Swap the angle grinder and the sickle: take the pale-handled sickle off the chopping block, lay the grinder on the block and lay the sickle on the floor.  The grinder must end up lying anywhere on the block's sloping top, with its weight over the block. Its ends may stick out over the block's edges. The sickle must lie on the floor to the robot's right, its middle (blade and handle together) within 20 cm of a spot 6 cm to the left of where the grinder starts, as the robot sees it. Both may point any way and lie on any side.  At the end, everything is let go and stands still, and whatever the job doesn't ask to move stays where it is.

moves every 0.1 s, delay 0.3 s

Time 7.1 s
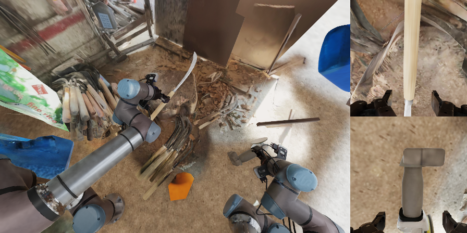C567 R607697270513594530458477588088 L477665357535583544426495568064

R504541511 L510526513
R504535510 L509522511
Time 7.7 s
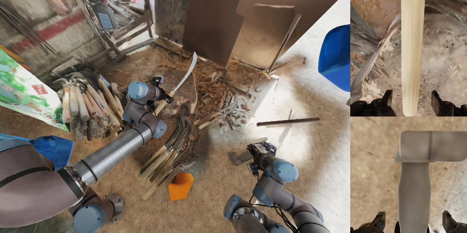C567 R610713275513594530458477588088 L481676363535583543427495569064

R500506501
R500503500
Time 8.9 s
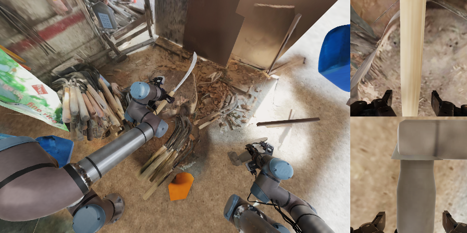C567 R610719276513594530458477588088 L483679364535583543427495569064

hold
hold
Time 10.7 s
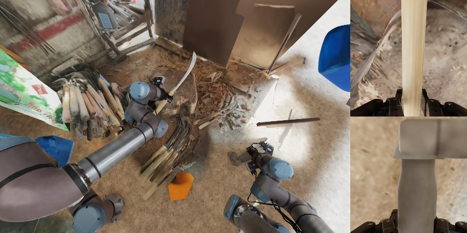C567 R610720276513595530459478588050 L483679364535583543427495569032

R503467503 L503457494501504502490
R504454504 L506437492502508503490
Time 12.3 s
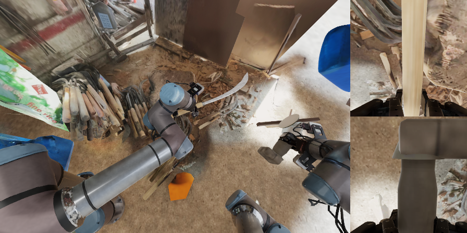C567 R631664285510594534427484567050 L524662332539588529473481594032

R560450526500483495490 L587535440503525508490
R552457523500485496490 L585542442503523507490
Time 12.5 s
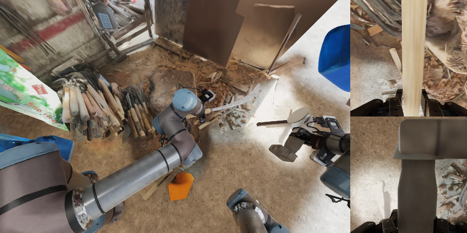C567 R640656289510593535421486560050 L535664325538589525485479597032

R538469516500490497490 L581552447502517505490
R525480511500493498490 L578561451502511503490
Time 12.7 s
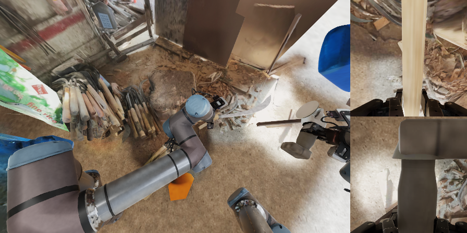C567 R648649293509593535416488553050 L545667317538590522496477597032

R515489506500496499490 L572570457501506502490
R508494504 L568576462501503501490
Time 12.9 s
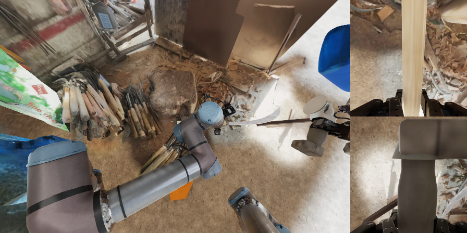C567 R653645295509593536414489549050 L553671312537591520504477597032

R505497502 L560575468
R503498502 L554572472
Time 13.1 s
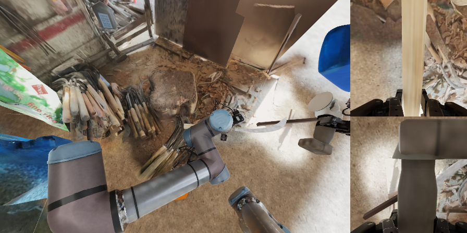C567 R657641297508593536411491545050 L563677306536591518512476596032

R502499501 L545563477
R502499501 L538555481
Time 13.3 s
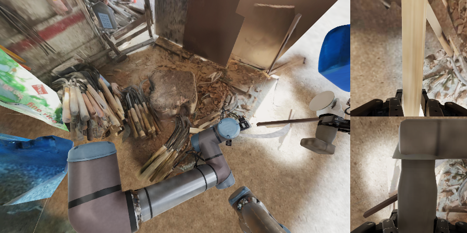C567 R658640297508593536411491544050 L573688300536592518514476596032

R502499501 L527539486
R502499501 L518525491
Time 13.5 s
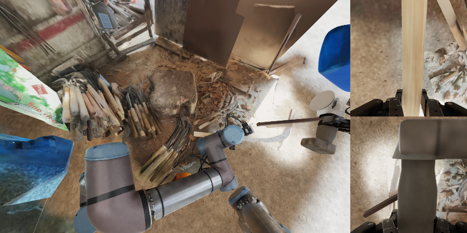C567 R658640297508593536411491544050 L580697297536592518515476596032

R502499501 L510514495
R502499501 L506506498
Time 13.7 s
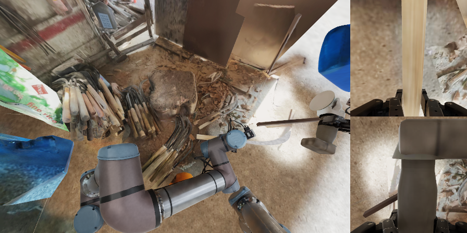C567 R658640297508593536411491544050 L584704294536592518515476596032

R502500501 L503502499
hold
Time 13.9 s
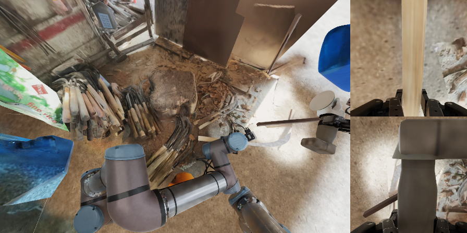C567 R658640297508593536411491544050 L587708293536592518515476596032

L500498500
L500497500
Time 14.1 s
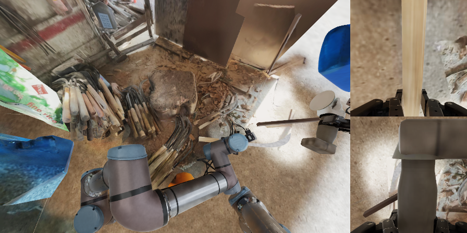C567 R659640297508593536411491544050 L588709292536592518515475596032

L500497501
L500497501
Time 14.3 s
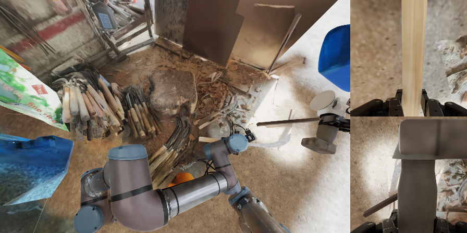C567 R659640297508593536411491544050 L588709292536592518515475596032

L500497501
L499497501
L499498501
L499498501
L499498501
L499507500
L499517500
L499523500
L498529500
L499527500
L499524500
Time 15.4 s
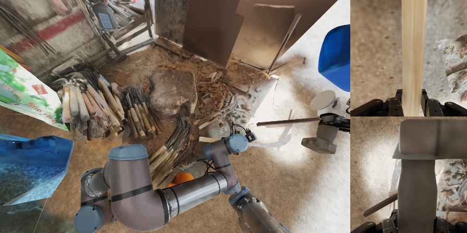C567 R659640298508593536411491544050 L588710292536591518514475596032

L499517500
L499512500
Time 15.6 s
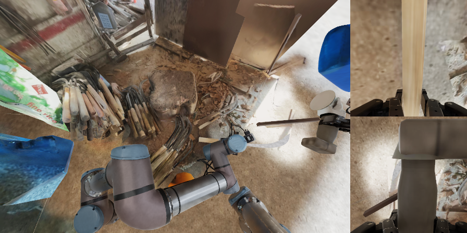C567 R659640298508593536411491544050 L588714292536591518514475596032

L499507500
L498504500
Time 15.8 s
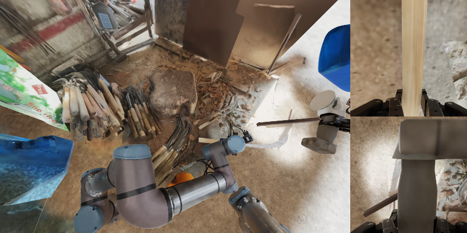C567 R659640298508593536411491544050 L588717292536591518514475596032

L498503500
L498503500
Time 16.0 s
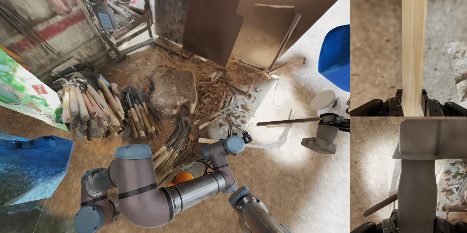C567 R659640298508593536411491544050 L588718292536591518514475596032

L498503500
L498503500
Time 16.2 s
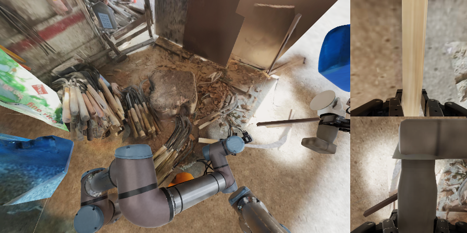C567 R659640298508593536411491544050 L588718292536591518514475596032

L498503500
L498503500
L498503500
L498503500
L498503500
L498503500500500500533
L498503500500500501533
L498503500500500501533
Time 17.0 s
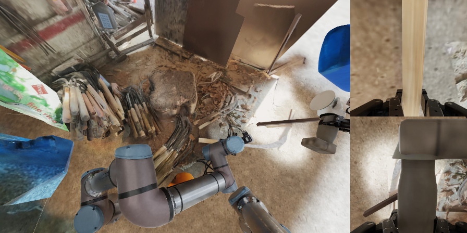C567 R659640298508593536411491544050 L588718292537591518514475596032

L498503500500500501533
L499501500500500500525
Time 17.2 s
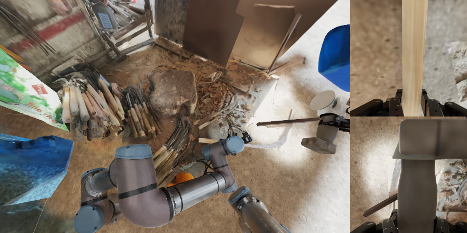C567 R659640298508593536411491544050 L588718292537591518514475596032

L500500500500500500510
L500499500
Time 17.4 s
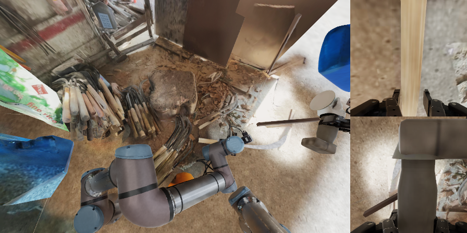C567 R659640297508593536411491544050 L588719292536591518514475596046

hold
hold
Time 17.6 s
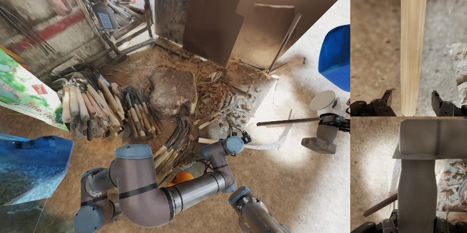C567 R659640297508593536411491544050 L588719292536592518515475596064

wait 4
L496488498
L491477496
L484458492
L477443489499499500500
R490499505500498500490 L471427486498495500500
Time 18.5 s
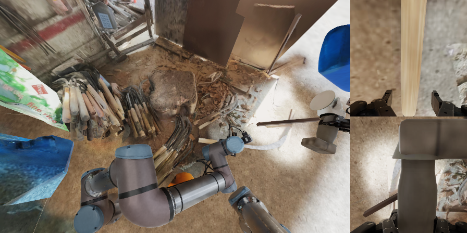C567 R659640297508593536411491544050 L588719292536592518515475596064

R481499510500497500490 L466415483497490500500
R464499519501493499490 L457410482496486500500
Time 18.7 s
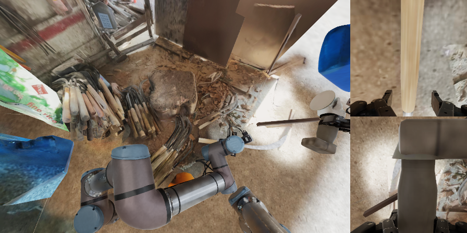C567 R659640297508593536411491544050 L586714292536592518515475596064

R450499526501491499490 L449408482495484500500
R433499535501487498490 L438413484495483500500
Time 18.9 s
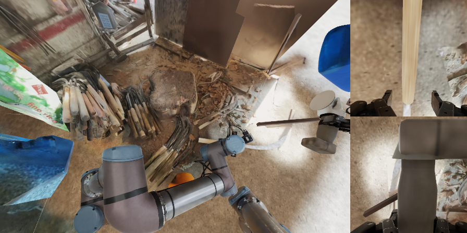C567 R659640298508593536410491543050 L583706290536592518513476596064

R420499541501485498490 L428418485494482500500
R410498546501483498490 L420426487494482500500
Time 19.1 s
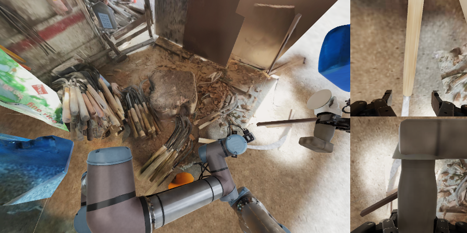C567 R655640300507593536409491541050 L578696288535592518508478597064

R404499549500482498490 L413432489494482500500
R402499550500481498490 L409437491495481500500
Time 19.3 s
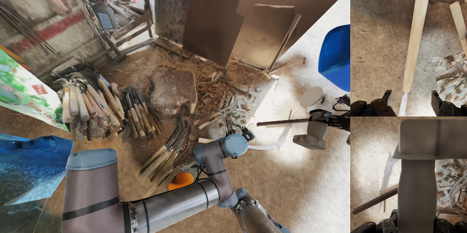C567 R648640303506593537407491537050 L571685286533592519501480598064

R400498551501481498490 L406440491495481500500
R400498551501481498490 L403444492495481500500
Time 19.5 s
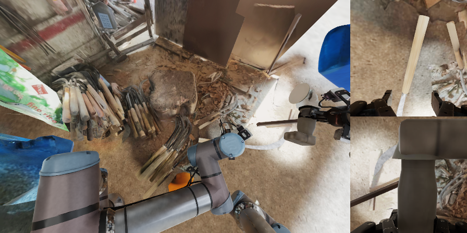C567 R637640309504592538405492530050 L562675284532593519494482598064

R399498552501481498490 L402447493494481500500
R399498552501481498490 L399452494494481500500
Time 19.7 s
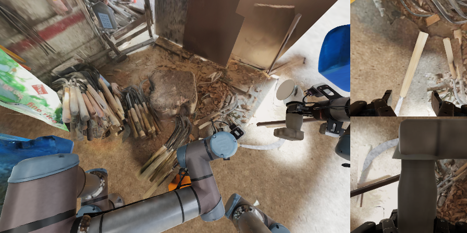C567 R626639315502592538403493523050 L552667283530593519486484598064

R399498552501481497490 L397456496494482500500
R399498552501481497490 L395462497494482500500
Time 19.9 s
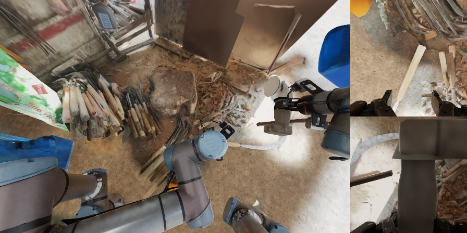C567 R617639319500592538402493517050 L543662282529594519481486597064

R398498552501481497490 L393467498494482500500
R398498552501480498490 L392472500495481500500
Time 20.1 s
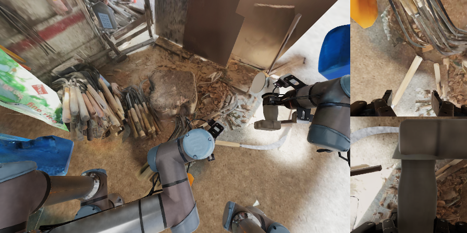C567 R605639325498592538401494509050 L532656282528594520473488596064

R398498552501480498490 L391477501495481500500
R398499552501480498490 L391480502495481500500
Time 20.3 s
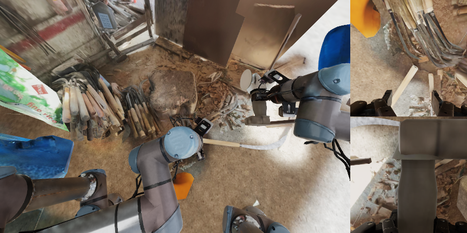C567 R593639332496592539400495501050 L519650281526595519466491593064

R398501551501481498490 L391482502494482500500
R398504550501481498490 L398484502495483500500
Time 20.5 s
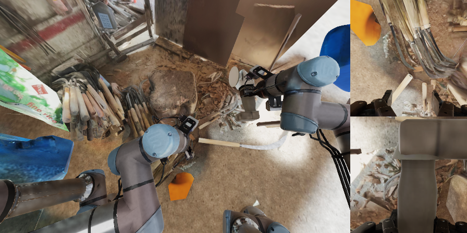C567 R578639339493592538400497491050 L503646281524595519457493590064

R398507549500481497490 L406486501495484500500
R397511548500481497490 L419488501496487500500
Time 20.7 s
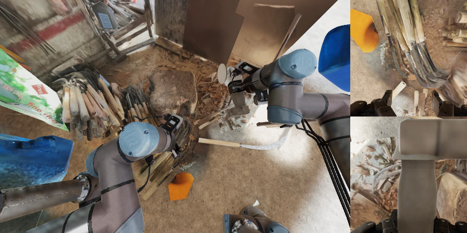C567 R566638346491592538402497483050 L490643281523596519450495586064

R397514547500481497490 L431490501496488500500
R397520545501480497490 L451493500497492500500
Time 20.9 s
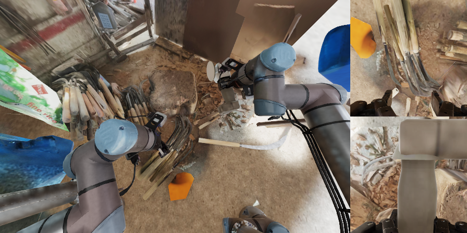C567 R554639352489592538403498475050 L477641282521596518444497583064

R398525544501480498490 L469496500498495500500
R400532542501481498490 L483498499499497500500
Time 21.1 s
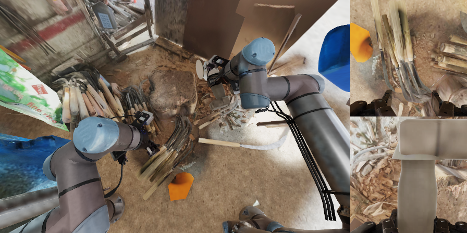C567 R542640357487592537405499467050 L467639282520596518439498579064

R402537541501482498490 L492500499
R411541537500487499490 L496500500
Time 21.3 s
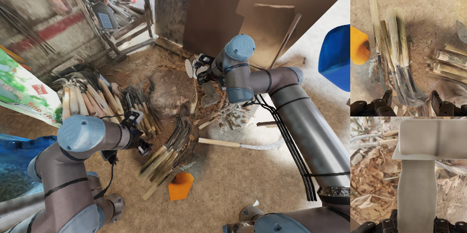C567 R532641362485592536408500462050 L462638282520596517436499577064

R420543534500491499490 L498500500
R434541529500495499490
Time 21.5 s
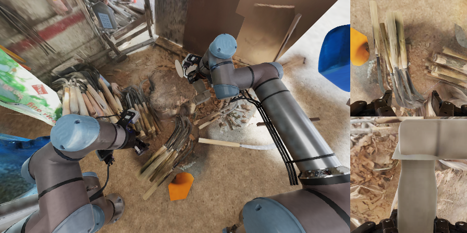C567 R517645368483592535412502453050 L458638282519597517435500576064

R445538524
R462528517
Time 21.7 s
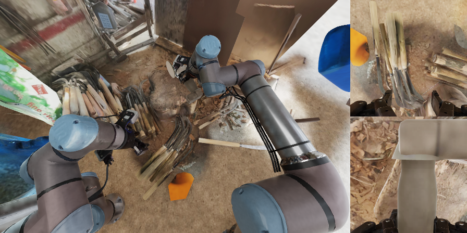C567 R506650373481592534415502447050 L457638282519597517435500576064

R475518511
R486510507
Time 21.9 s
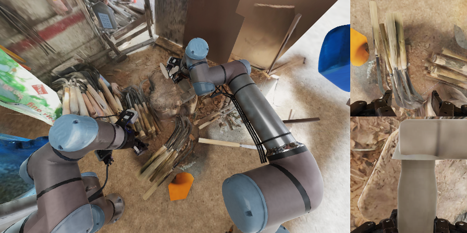C567 R498655377481592533417502445050 L457638282519597517435500576064

R493505504
R496502502
